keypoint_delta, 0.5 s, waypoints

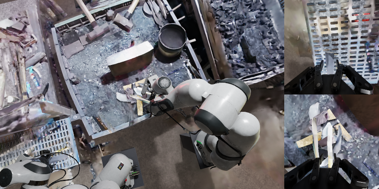R 76 1215 236, -12 99 3, 31 1 95, 44. L -532 1064 -198, 2 100 0, -26 0 97, 54. Camera 1304, 0 98 18, 100 0 0

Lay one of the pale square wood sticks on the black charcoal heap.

R491523506497500502497500502 L500500500501500496499500504
